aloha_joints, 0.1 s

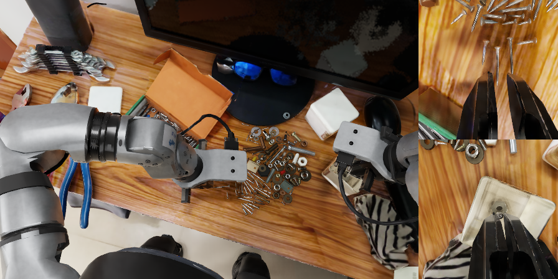R joints -74 -70 69 11 25 29 71, 299 -206 56, -2 24 -97, 99 -15 -6, 4. L joints -88 51 -83 -21 -90 62 9, 222 28 16, 8 -33 -94, -96 -27 1, 12. Camera 110 -4 669, 27 8 -96, 28 -96 0
[-1.529, 0.888, -1.446, -0.362, -1.568, 1.084, 0.158, 0.15, -1.300, -1.213, 1.212, 0.192, 0.429, 0.498, 1.235, 0.06]

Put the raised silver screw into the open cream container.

[-1.501, 0.894, -1.463, -0.375, -1.542, 1.068, 0.172, 0.13, -1.310, -1.206, 1.205, 0.203, 0.424, 0.492, 1.217, 0.00]
